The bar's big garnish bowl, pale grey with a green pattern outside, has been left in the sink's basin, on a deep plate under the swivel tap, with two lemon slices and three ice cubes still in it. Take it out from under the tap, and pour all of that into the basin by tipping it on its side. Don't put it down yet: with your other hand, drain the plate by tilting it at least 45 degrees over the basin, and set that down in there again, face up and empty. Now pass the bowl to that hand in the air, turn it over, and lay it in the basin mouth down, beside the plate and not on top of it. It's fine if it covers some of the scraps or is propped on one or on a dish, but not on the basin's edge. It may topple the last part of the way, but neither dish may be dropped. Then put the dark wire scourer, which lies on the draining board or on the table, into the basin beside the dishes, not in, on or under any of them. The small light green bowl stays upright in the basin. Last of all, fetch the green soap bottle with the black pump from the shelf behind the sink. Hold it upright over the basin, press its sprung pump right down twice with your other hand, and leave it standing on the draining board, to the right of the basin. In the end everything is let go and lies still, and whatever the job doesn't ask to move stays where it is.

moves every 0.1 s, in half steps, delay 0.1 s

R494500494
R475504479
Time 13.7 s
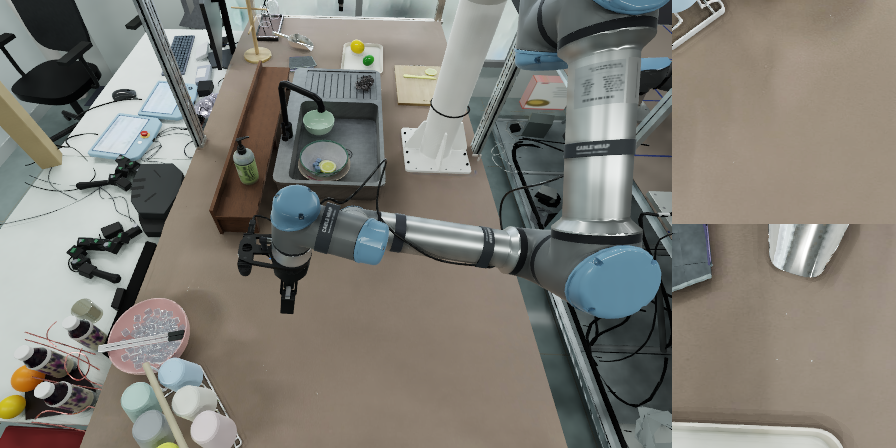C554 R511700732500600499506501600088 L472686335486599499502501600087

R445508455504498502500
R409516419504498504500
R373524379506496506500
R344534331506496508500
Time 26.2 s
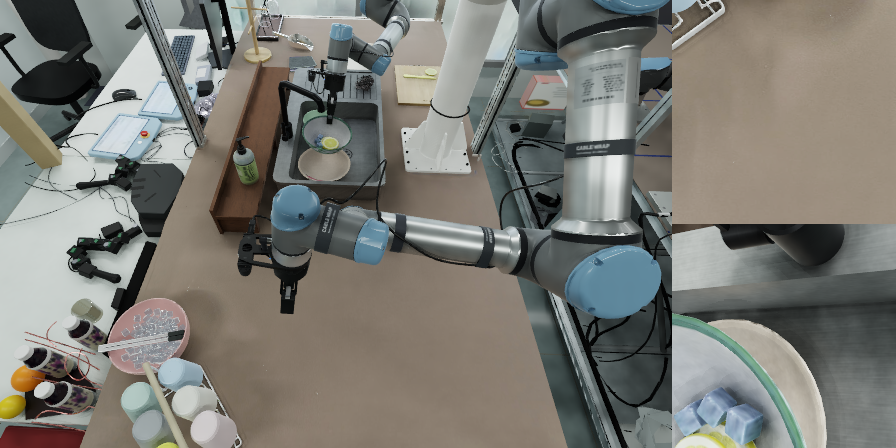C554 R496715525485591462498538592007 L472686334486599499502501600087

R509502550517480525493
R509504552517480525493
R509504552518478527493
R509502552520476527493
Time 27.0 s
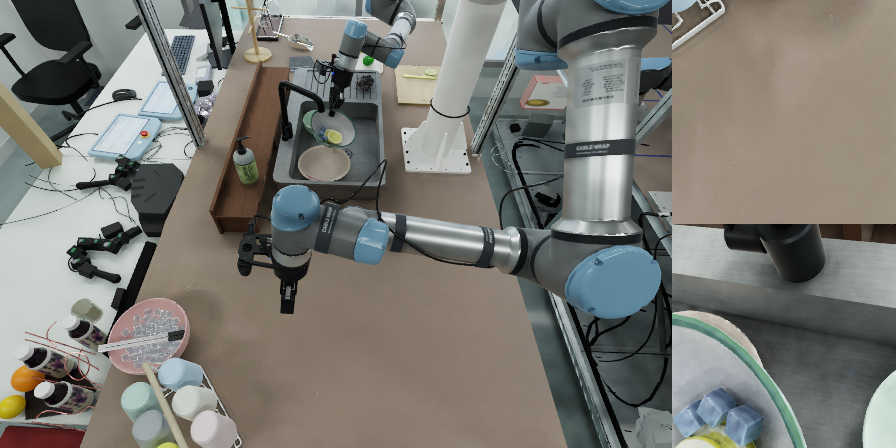C554 R498715536470591471475522594007 L472686334486599499502501600087

R511492549529466542493
R511490547529464544493
R511488547531462546493
R511486545531462548493
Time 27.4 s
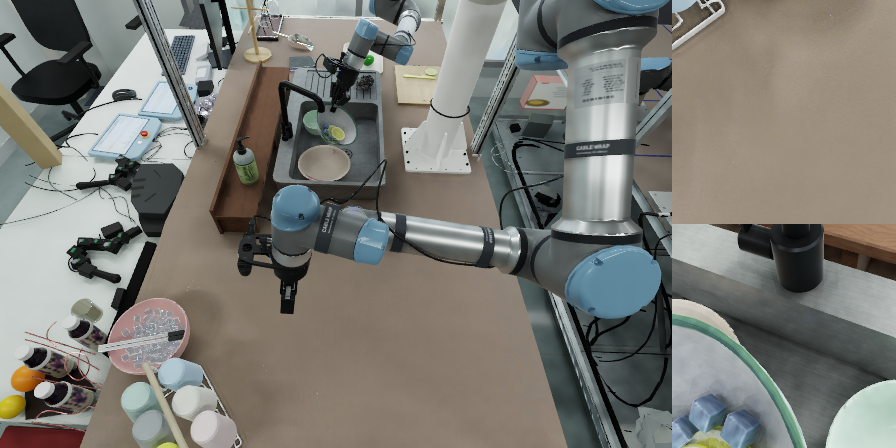C554 R499713542457587476457504590007 L472686334486599499502501600087

R508484540531462548493
R508482532531460548493
R507478520533460548493
R505476512533460548493
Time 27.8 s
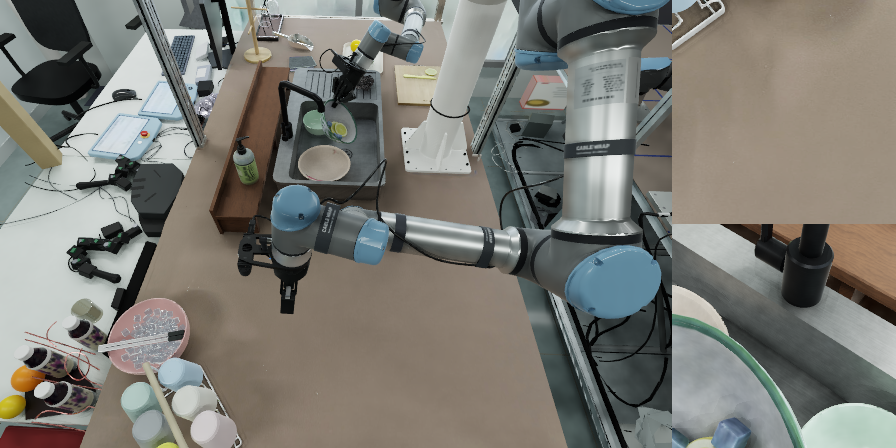C554 R499711546444580479444483581007 L472686334486599499502501600087

R504474500533460548493
R503472490531460548493
R503472484531460550493
R505472480531462550493
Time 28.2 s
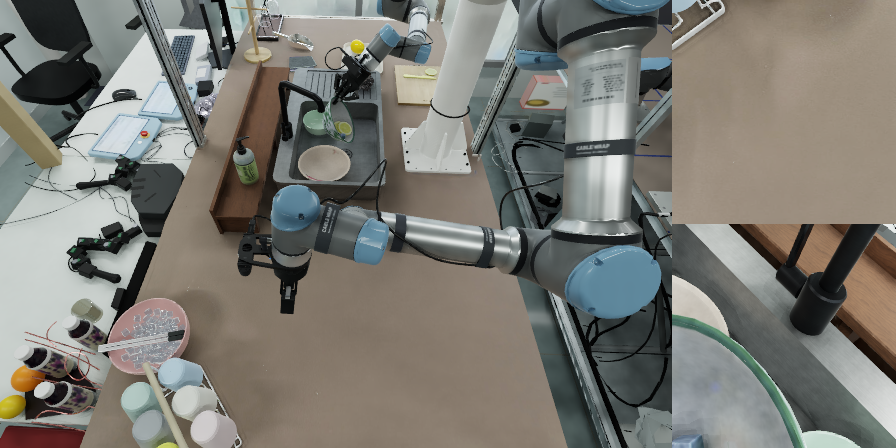C554 R500707546432570478437461568007 L472686334486599499502501600087

R507474478533462550493
R509474475533462550493
R511476475533462548493
R513478475533462548493
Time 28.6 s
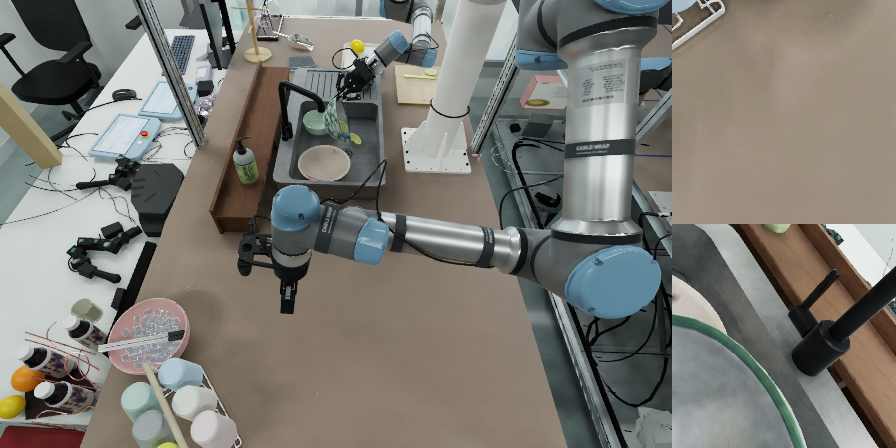C554 R500704543423558474438440551007 L472686334486599499502501600087

R517480475533462548493
R519482475531460548493
R521484475531460548493
R523486475531460550493
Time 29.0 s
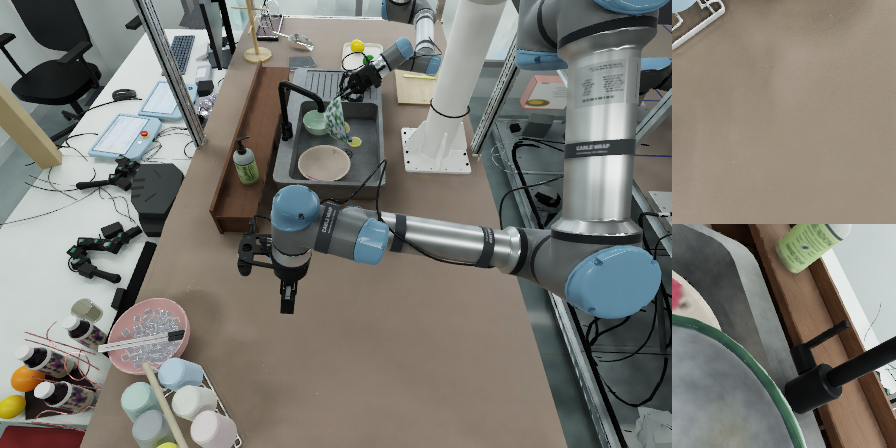C554 R501701540417547469444424534007 L472686334486599499502501600087

R523488477529464546493
R521488479527468543493
R517494485520478529493
R512498491513486519493
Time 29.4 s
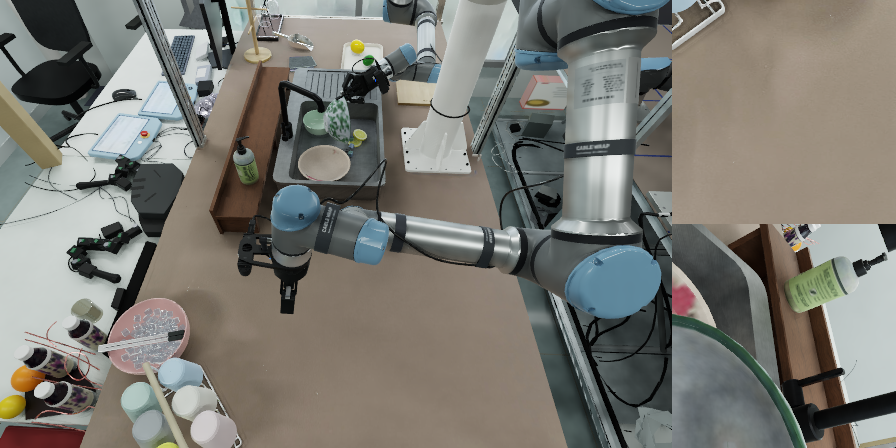C554 R504699536415534459458411515007 L472686334486599499502501600087

R508494502498492504493
R505488512487494491493
R505480520475494479493
R502472526466494472493
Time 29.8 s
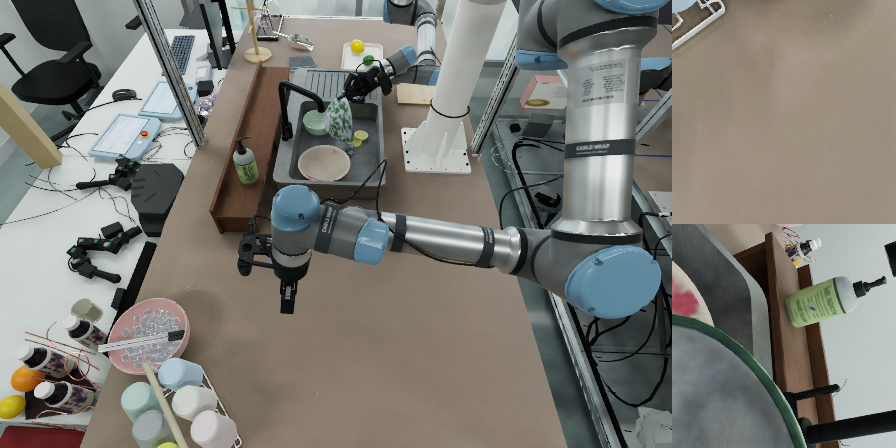C554 R505698536416532457459410513007 L472686334486599499502501600087

R502468530462494468493
R502468532460496466493
R504466532460496464493
R504466532458496464493
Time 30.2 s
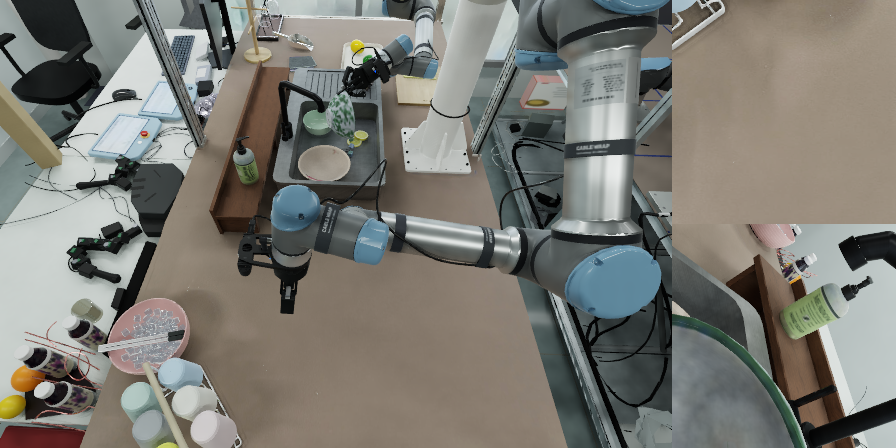C554 R505694540422535449446420527007 L472686334486599499502501600087

R504464532458494464493
R502464532458494464493
R502468530464494468493
R502472526468496472493
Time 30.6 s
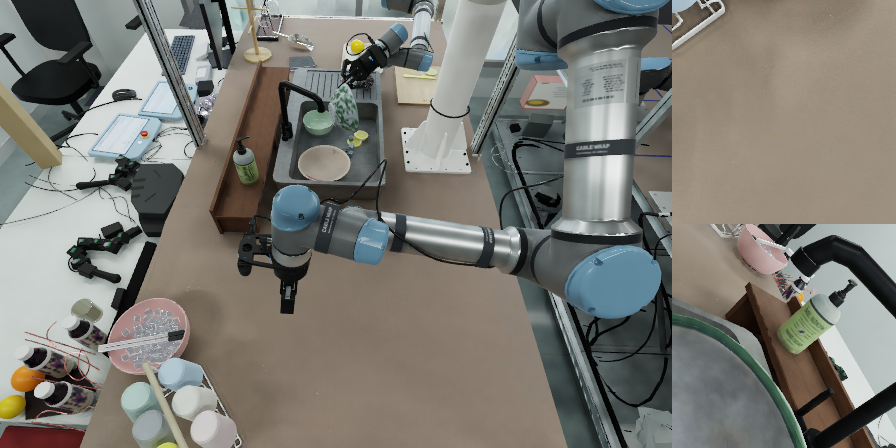C554 R505689543428537441435434538007 L472686334486599499502501600087

R503482518479498481493
R503488512485498489493
R502494508492500492493
R502498504
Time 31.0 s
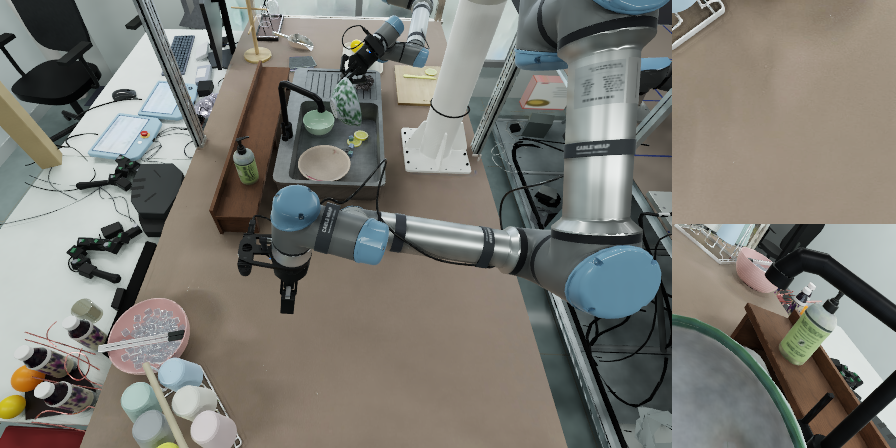C554 R505687545432537437430443542007 L472686334486599499502501600087

hold
hold
hold
hold
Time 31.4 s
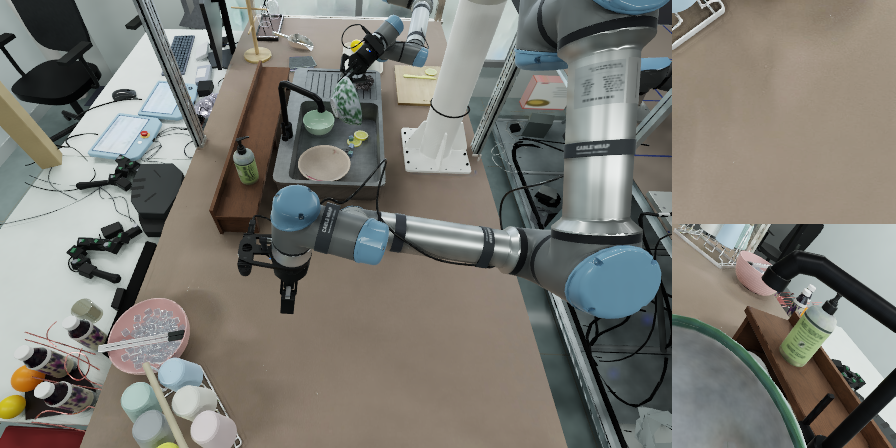C554 R505687545432537436429444543007 L472686334486599499502501600087

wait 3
L498504506498504500500
L493512520492514500500
L485526545486530499500
L474542578476550499500
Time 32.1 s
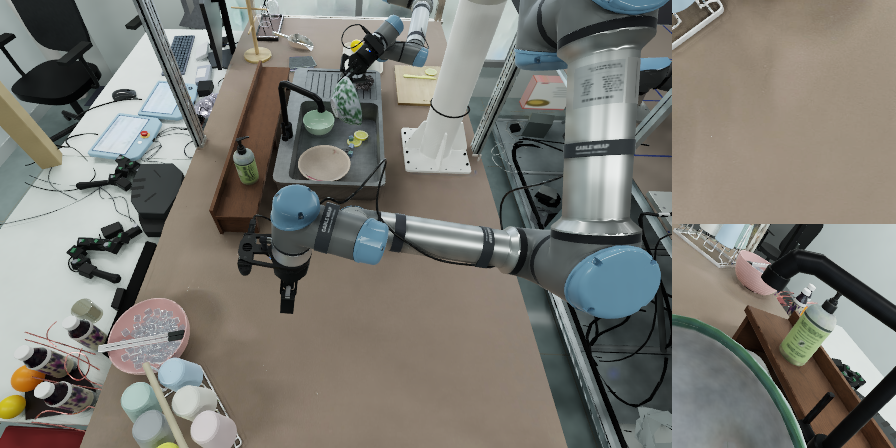C554 R505687545432537436429445543007 L472686335486599498503502600087

L465560616468570502500
L461574657460590502500
L459588699456606507500
L468598740454620509500
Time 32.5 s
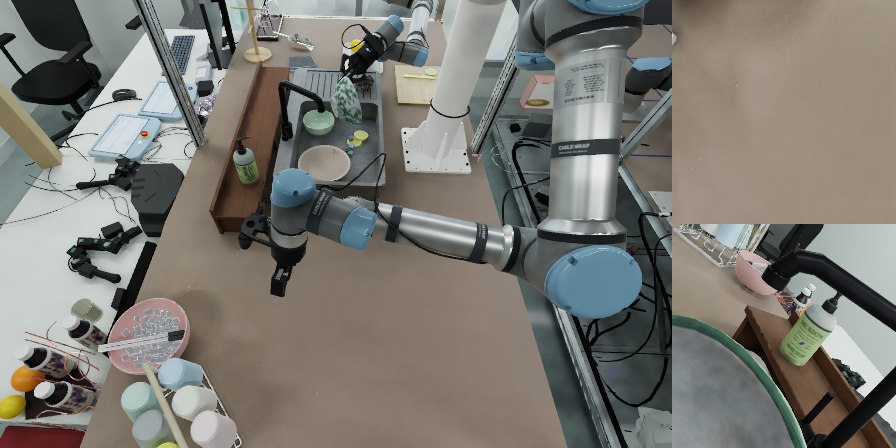C554 R505687545432537436429444543007 L467694350484598488534517593087

L477576698466596508500
L491578729467604510500
L509580762471612514500
L513562716477590511500
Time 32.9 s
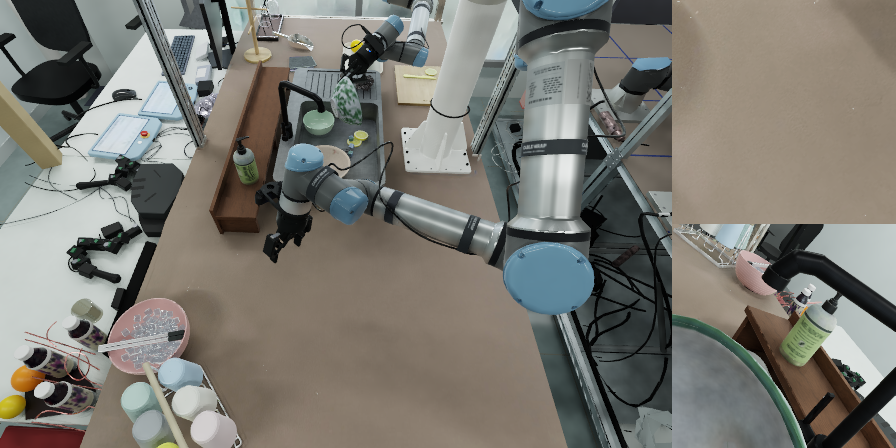C554 R505687545432537436429444543007 L465703373475595482566530569087

L535566756479600515500
L533546692487572511500
L558548737487586515500
L586546773489594519500
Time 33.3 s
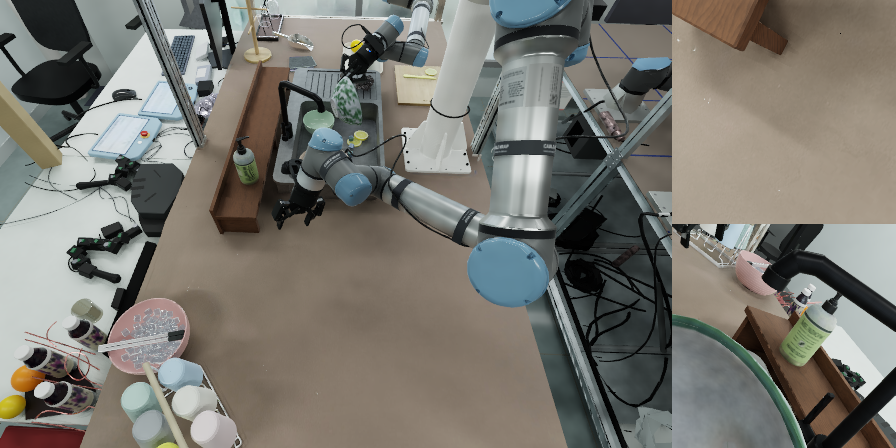C554 R505687545432537436429444543007 L468712403463592486586540532087

L577534728493578516500
L605530756495586520500
L583518690499562516500
L611512714501568518500
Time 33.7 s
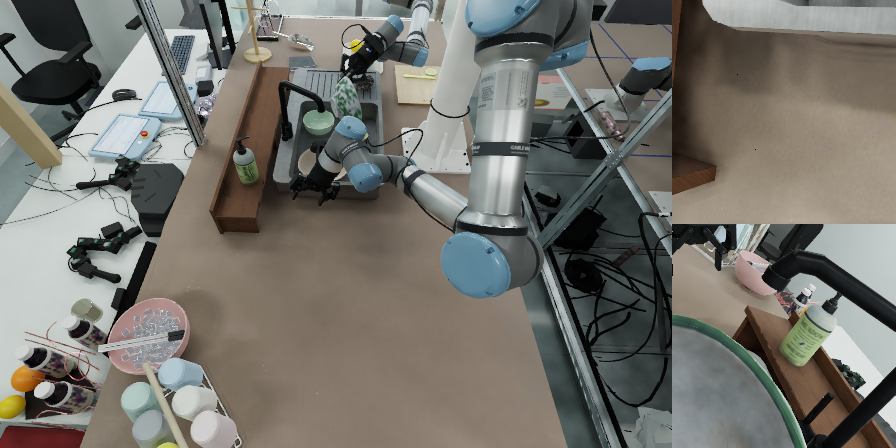C554 R505687545432537436429444543007 L477716429454589496589546503087

L635502729505570520500
L613498684505556516500
L631490691507558518500
L637482678509554516500
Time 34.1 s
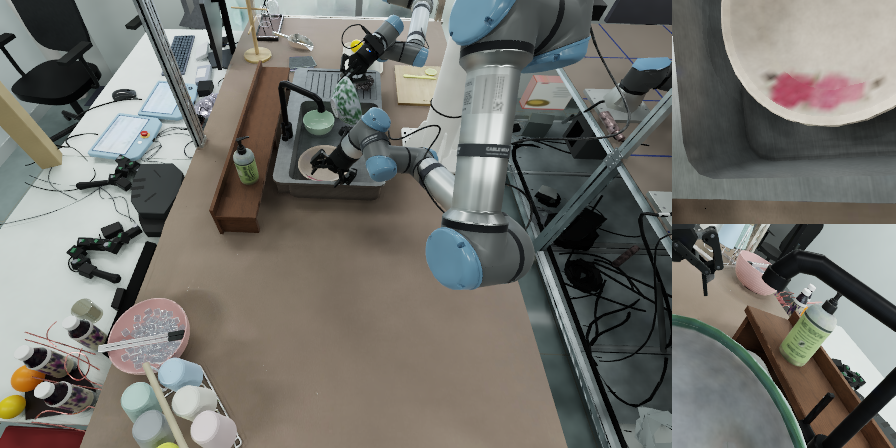C554 R505687545432537436429444543007 L492718457449585512582553478087

L638478670509552516500
L629474649509544514500
L601478612509534512500
L568482572506522508500
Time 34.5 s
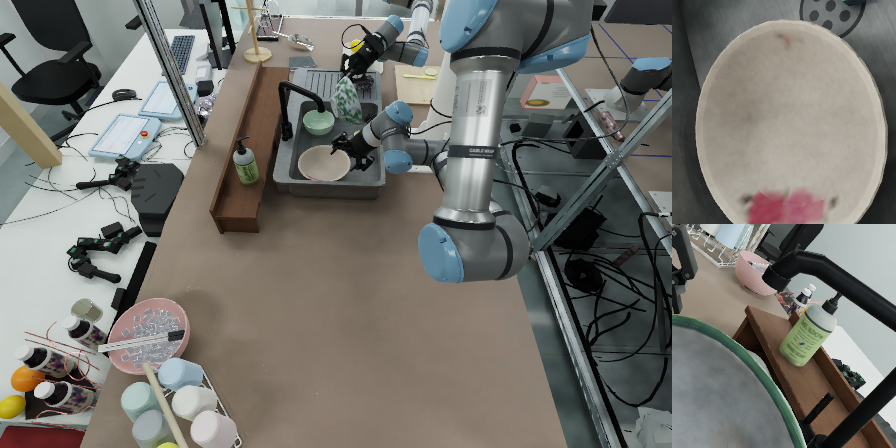C554 R505687545432537436429444543007 L508715476447581526572559464087

L540488542504512506500
L521492523502506502500
L511494511
L504496508
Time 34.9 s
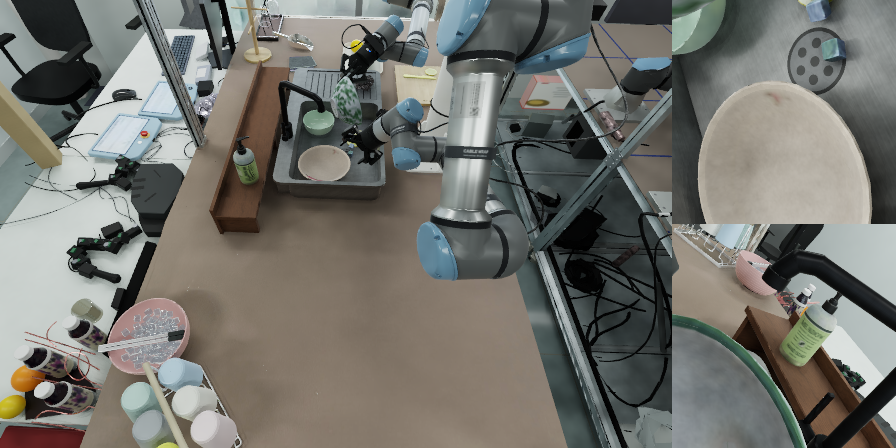C554 R505687545432537436429444543007 L512714481447580530569561461087

L502498504
hold
hold
hold
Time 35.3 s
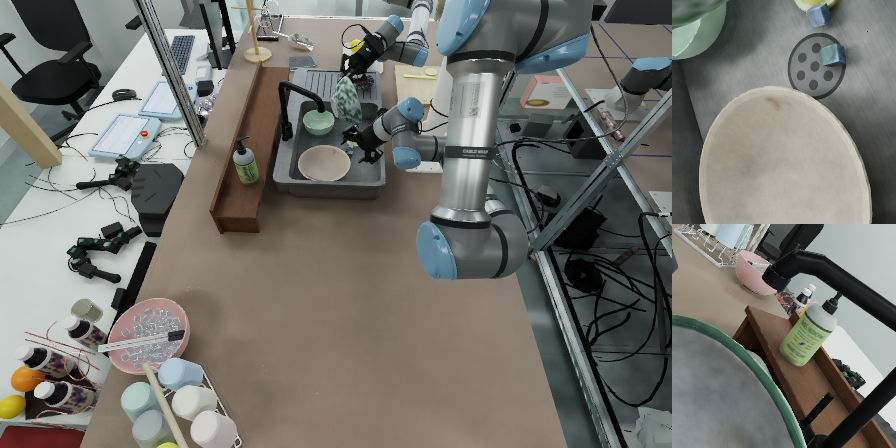C554 R505687545432537436429444543007 L513714481447580530569560461087

hold
L498512500500500500460
L498524500500500500460
L498536500500500500460
L498546500
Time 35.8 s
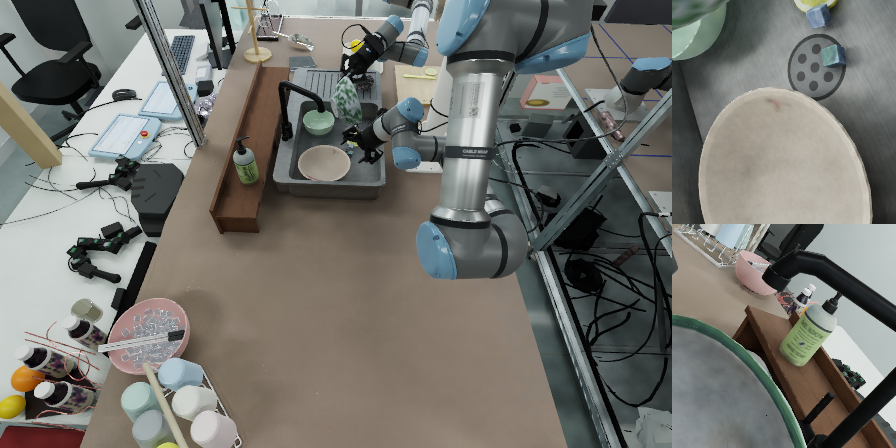C554 R505687545432537436429444543007 L513715481447580530569561461083

L500550500500500500460
L500550498500500500465
L500552498500500500479
L498550498500500500481
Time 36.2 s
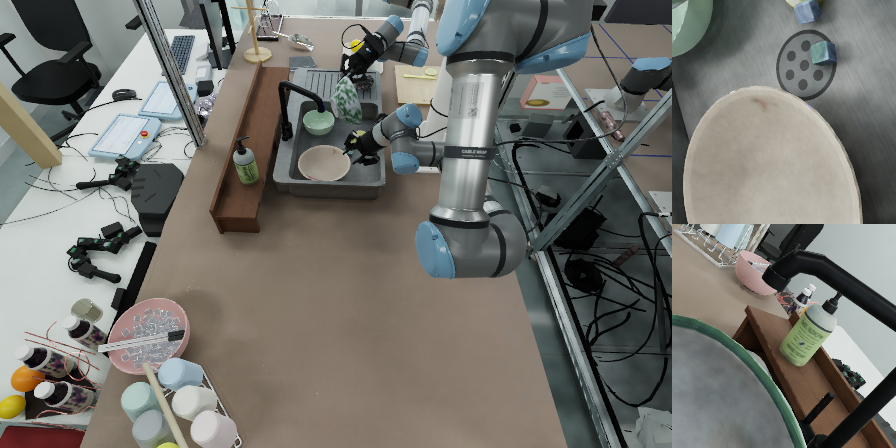C554 R505687545432537436429444543007 L513720482448580530569560461045

L498550498500500500486
L498550500
L498550500
L498552500
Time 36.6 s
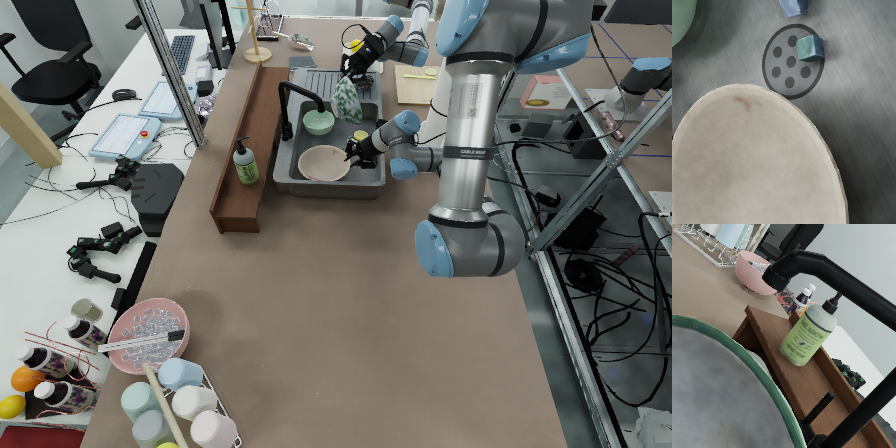C554 R505687545432537436429444543007 L513727482448580530569560461028

L498550500
L498548500
L498540498
L496536500
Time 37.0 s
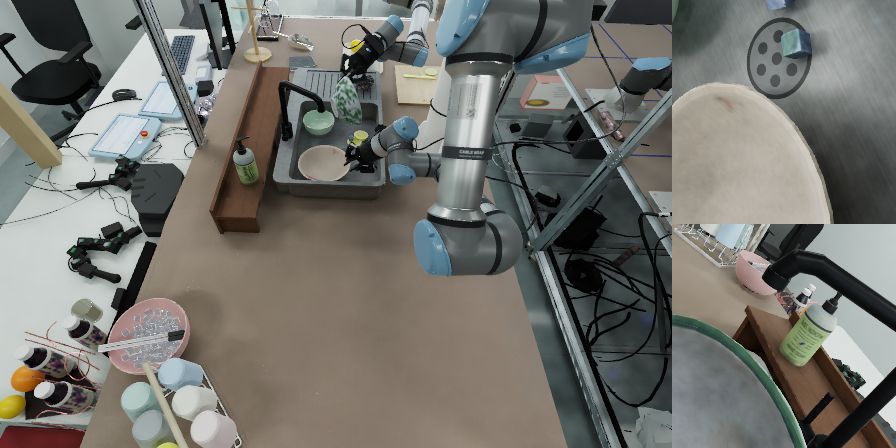C554 R505687545432537436429444543007 L512732482448580530569560461028

L496532500
L494532500
L494530500
L494528500
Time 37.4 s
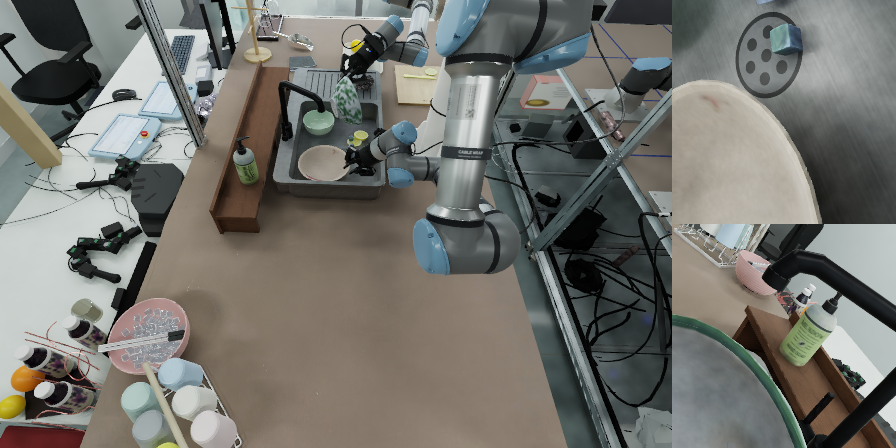C554 R505687545432537436429444543007 L512735482448580530569560461028

L494522500
L494520500
L492518502
L492516502
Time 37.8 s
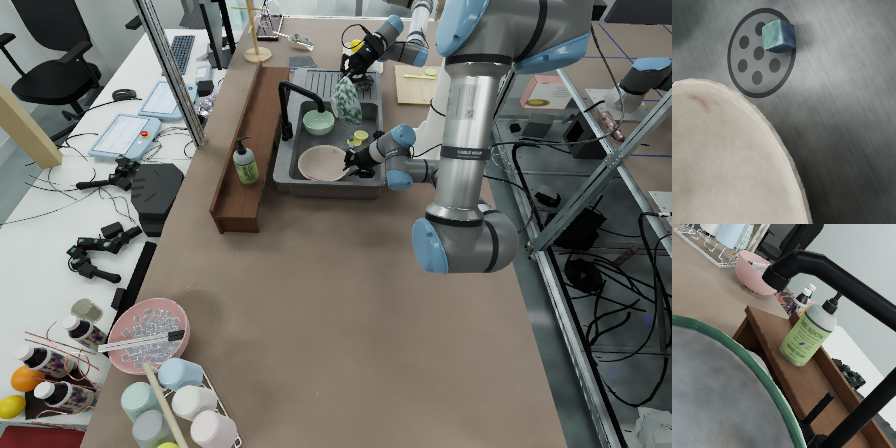C554 R505687545432537436429444543007 L512738482448580530569560461028

L490516501
L492514500
L492514500
L492512500
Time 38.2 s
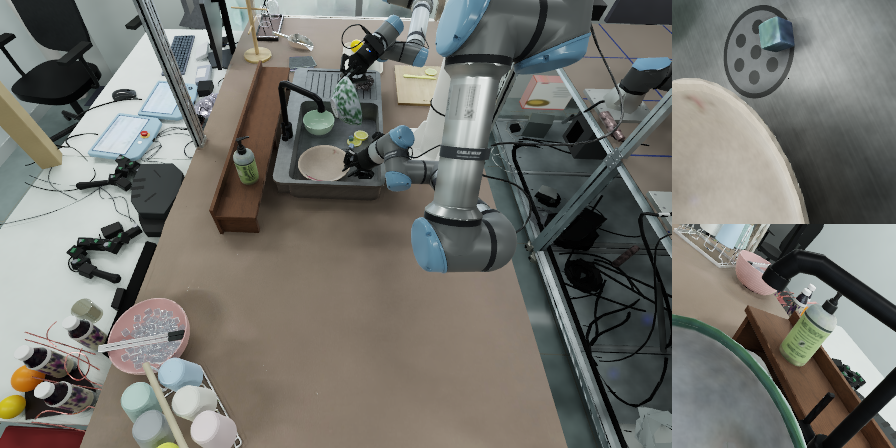C554 R505687545432537436429444543007 L511740483448580530569560461028

L492512500
L492510500
L492510500
L494510498
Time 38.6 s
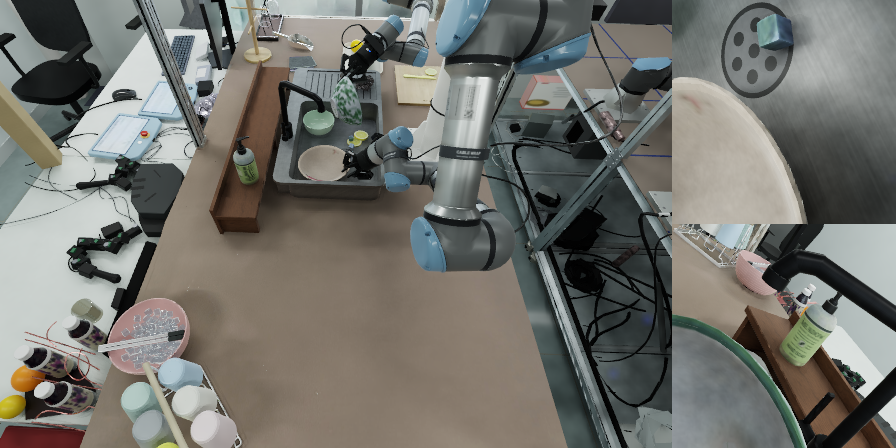C554 R505687545432537436429444543007 L510741483448580530569560461028

L494510498
L494510498
L494510498
L494508500
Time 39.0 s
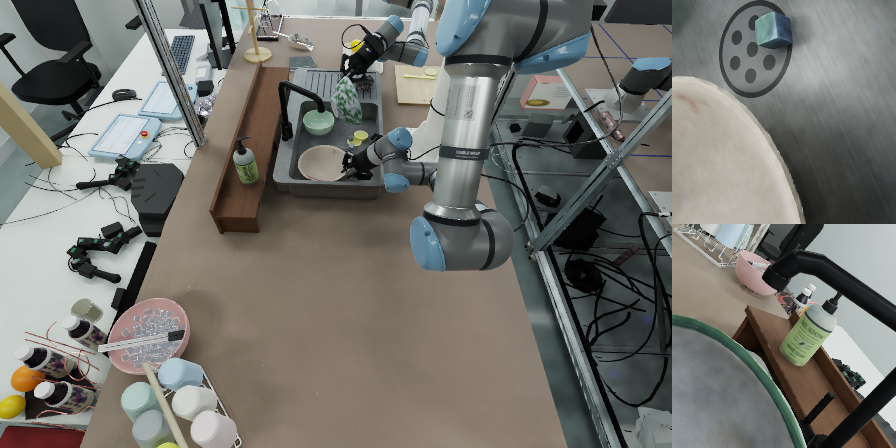C554 R505687545432537436429444543007 L510742483448580530569560461028

L494508500
L494508500
L494508498
L494508498
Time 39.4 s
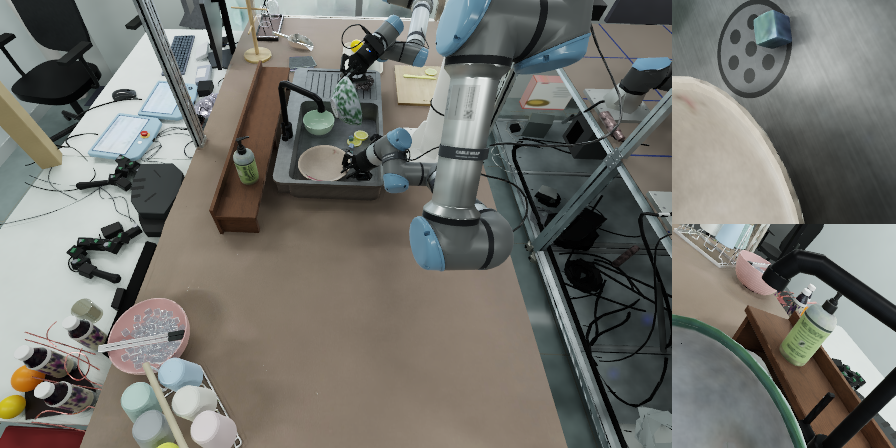C554 R505687545432537436429444543007 L510743484448580530569560461028

L494506498
L496504498
L496504498
L496502498
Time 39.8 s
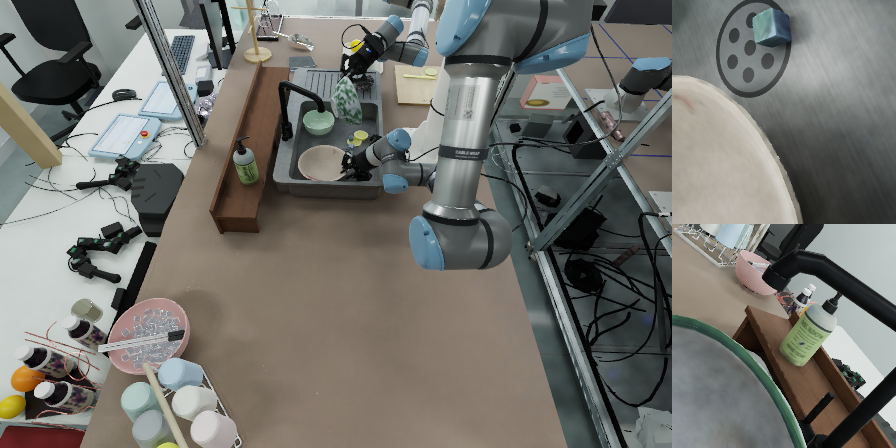C554 R505687545432537436429444543007 L509744484448580530569560461028

L496502498
hold
hold
hold
hold
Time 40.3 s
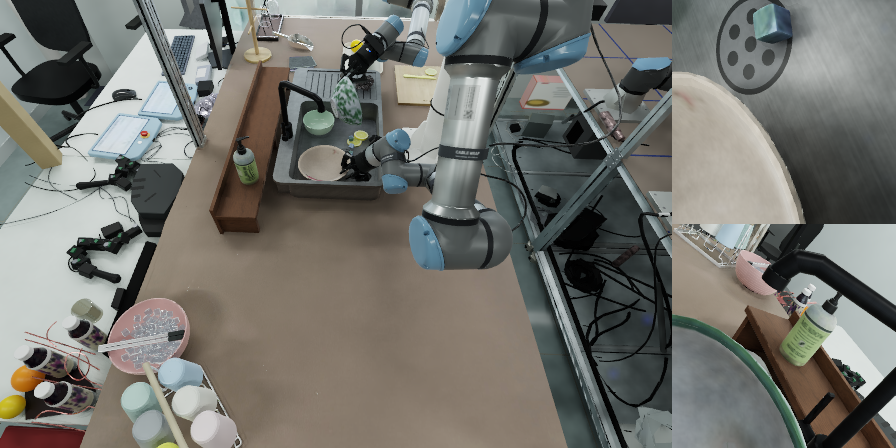C554 R505687545432537436429444543007 L509744484448580530569560461028

hold
L502500500500500500472
L502500500500500500472
L502500500500500500472
hold
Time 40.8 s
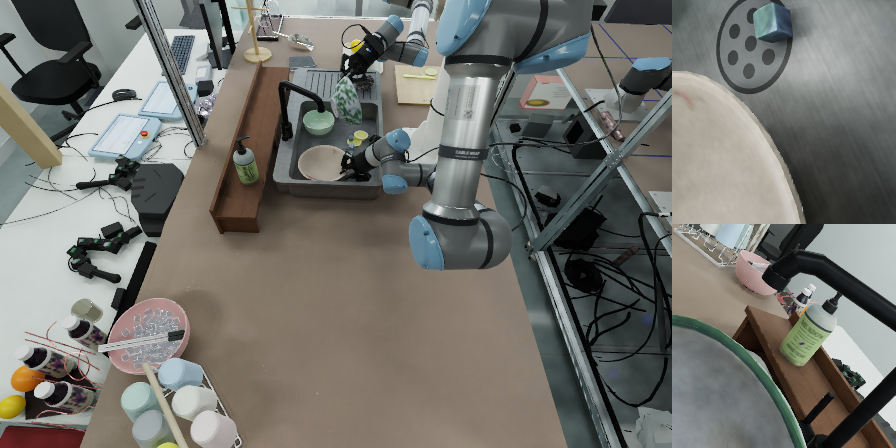C554 R505687545432537436429444543007 L509744483447580530569560461019

L502500500500500500481
L504502498500500500491
L504502498500500500491
L504502498500500500491
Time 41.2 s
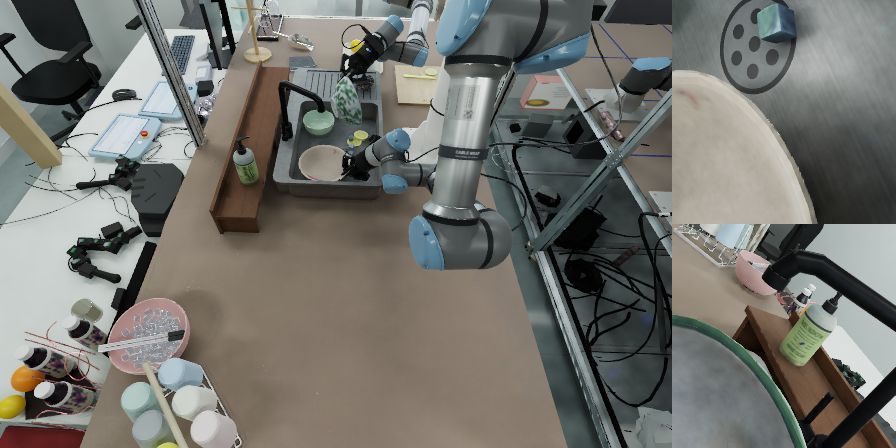C554 R505687545432537436429444543007 L509743484447579530569561461009

L504502498
L502504498
L502504498
L502504498
L502492498500500498492
L504480498502500496492
L504468500502500494492
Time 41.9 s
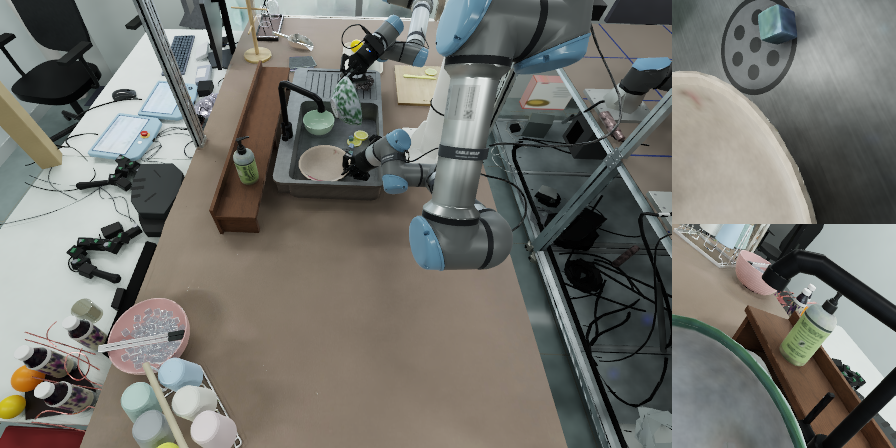C554 R505687545432537436429444543007 L509743484447579530569561461008

L502460500504500492492
L502454502509498483492
L504454504515498475493
L504454504518498469493
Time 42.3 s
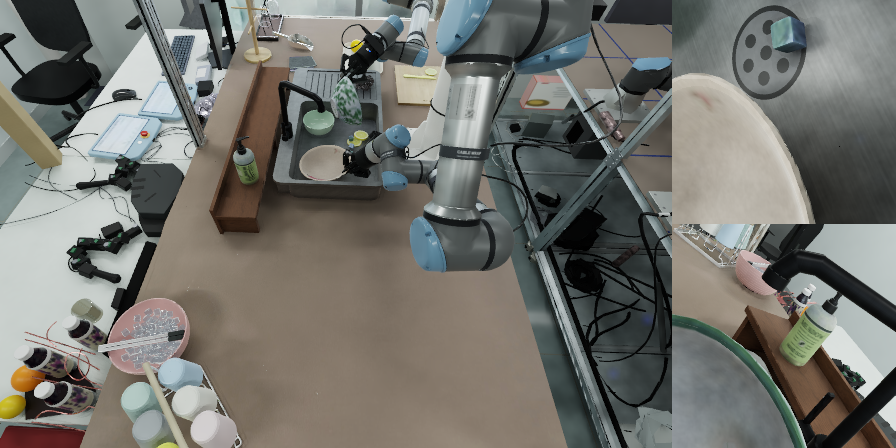C554 R505687545432537436429444543007 L510738484451581532572558463006

L506452506522498463494
L506450508526498460494
L506450508530498456494
L507448510531496452495
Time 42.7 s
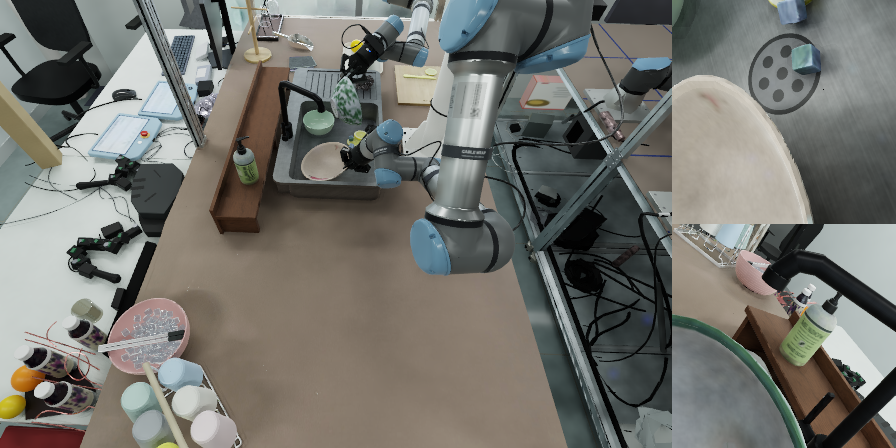C554 R505687545432537436429444543007 L510734484464585539581549468005

L505446510533496450495
L504448508533496448495
L502448506533498448495
L502446506533498448495
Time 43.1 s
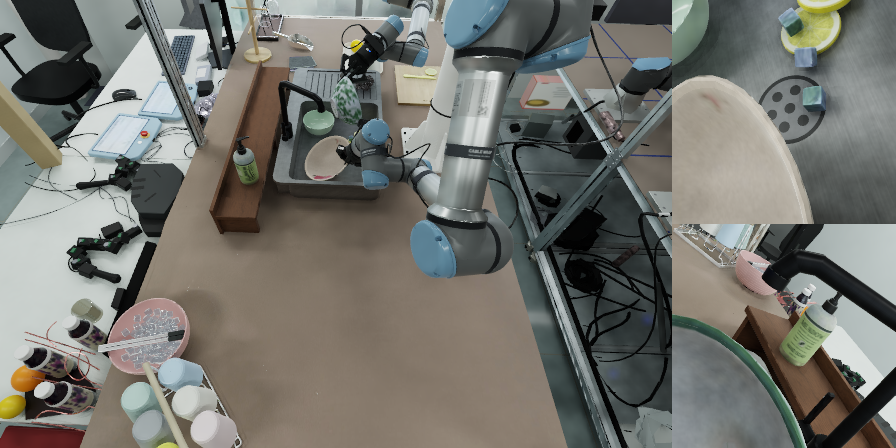C554 R505687545432537436429444543007 L511728485481584550591535476005

L500446504533498448495
L500446504533498448495
L498446504533498448495
L498446502533498448495
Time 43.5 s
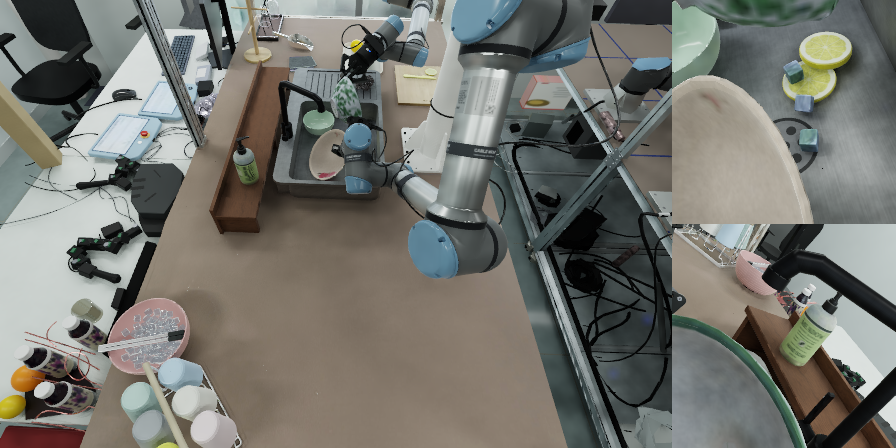C554 R505687545432537436429444543007 L512723486497580560596519480005

L496458500524498461495
L498470500516498473495
L498482498509500485495
L498490500506500494495
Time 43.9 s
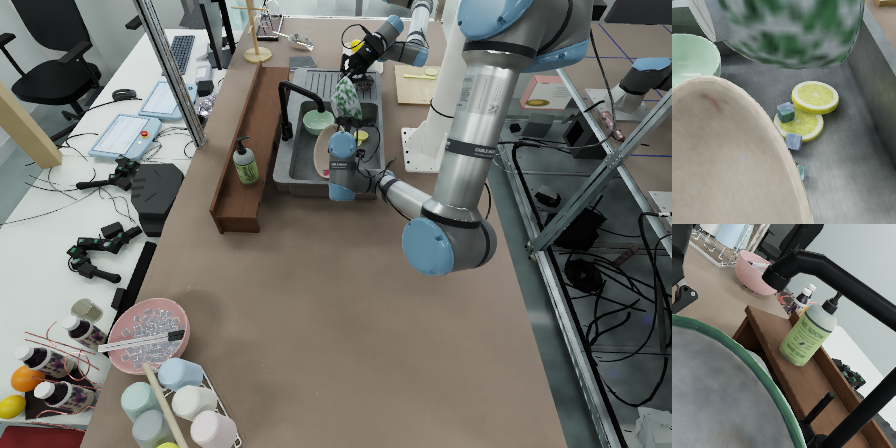C554 R505687545432537436429444543007 L512717486510572569598503482005

L496494500
L496496500
L496496500
hold
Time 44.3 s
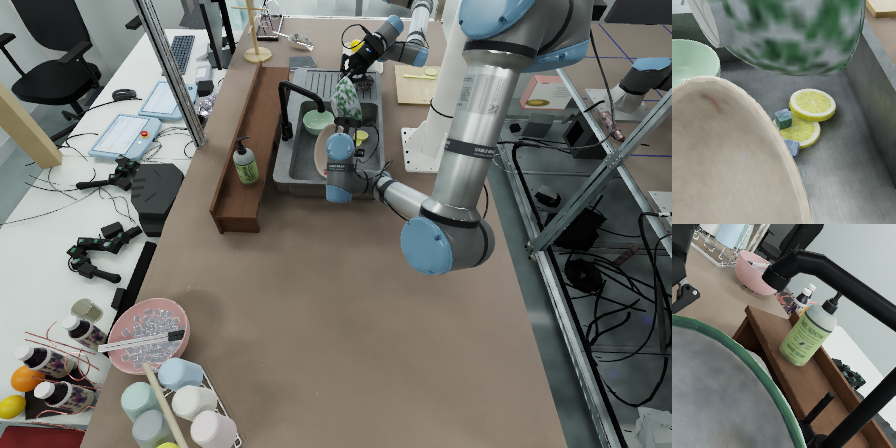C554 R505687545432537436429444543007 L512717486511571570598502482005

hold
hold
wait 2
L502514500491500513495
L502526500483500525495
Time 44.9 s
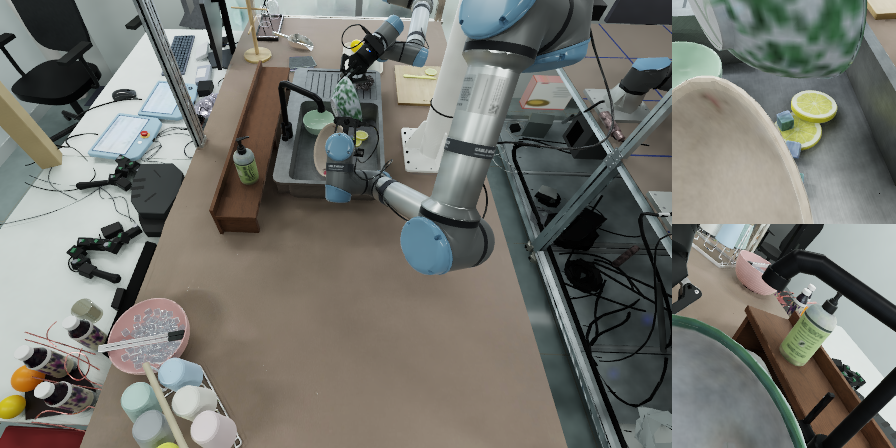C554 R505687545432537436429444543007 L511717486511571570598503482005

L504536498476502537495
L504544498470502544495
L504548496469504550495
L502550494467504552495
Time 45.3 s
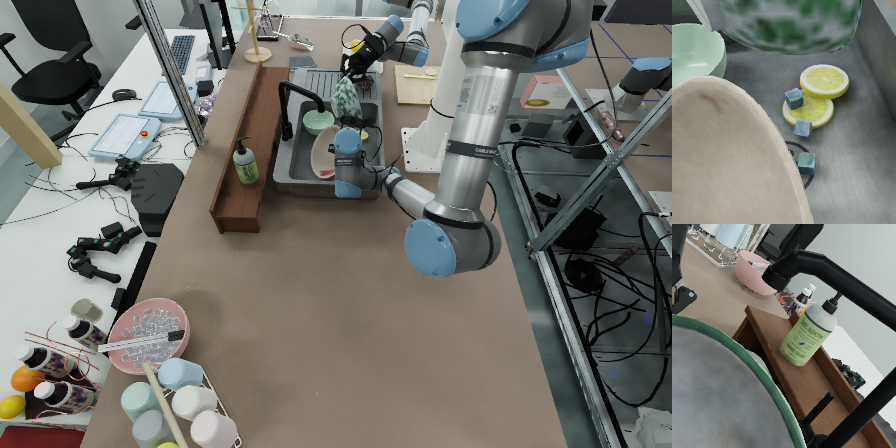C554 R505687545432537436429444543007 L511721486499578562597516481005

L502550492465504552495
L500548492465504554495
L500548492465504554495
L498546492467504552495
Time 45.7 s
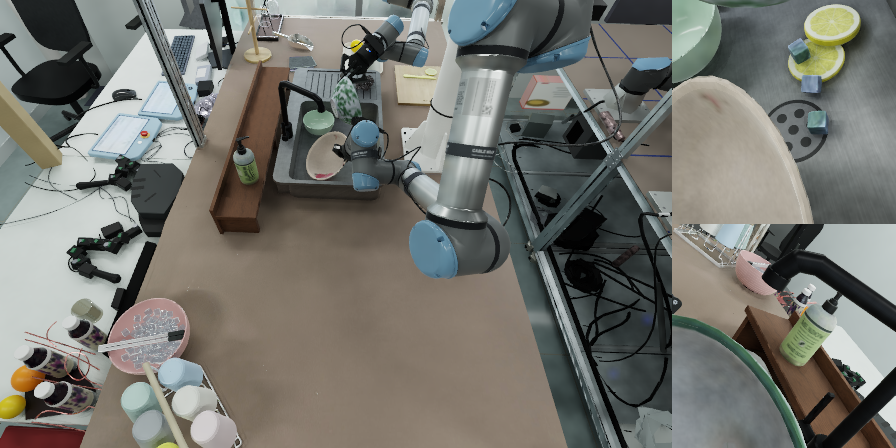C554 R505687545432537436429444543007 L511726486484584553592532477005

L500536492474504540495
L498534492476502537495
L498532492478502533495
L498528494480502531495
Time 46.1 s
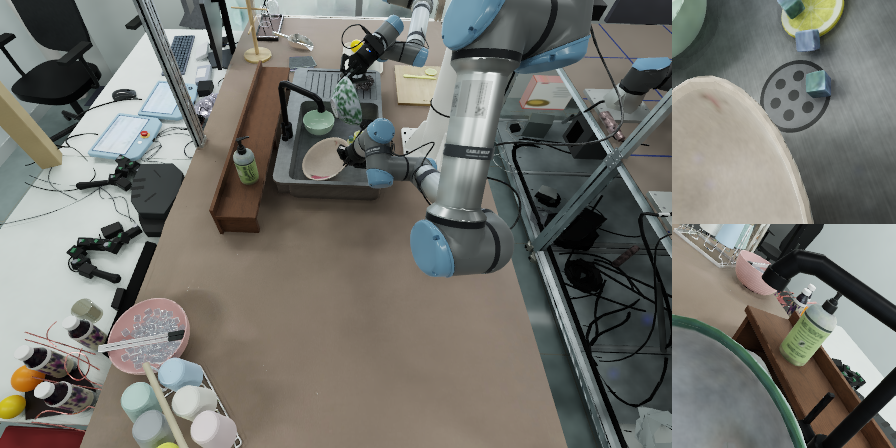C554 R505687545432537436429444543007 L510732485467585542583547470005

L498528494482502529495
L500528496484502527495
L500526498485502523495
L500528496487502521495
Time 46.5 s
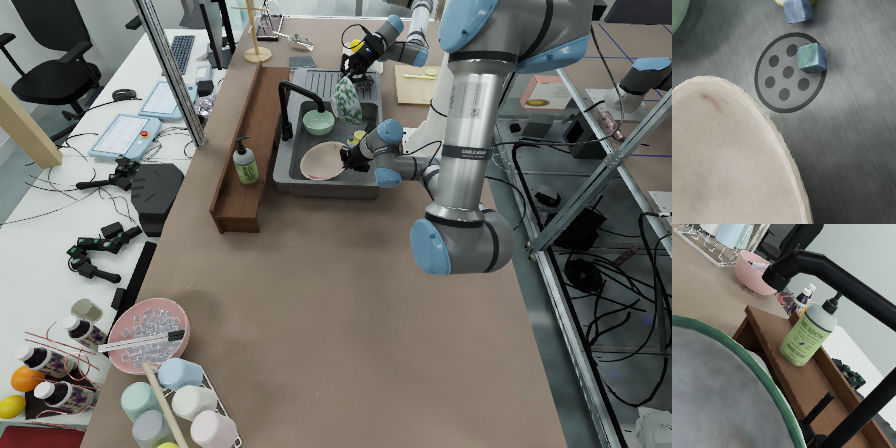C554 R505687545432537436429444543007 L509735484457583536577555466005

L498526496487502519495
L500522496489502517495
L500520496493500512495
L500520496494500508495
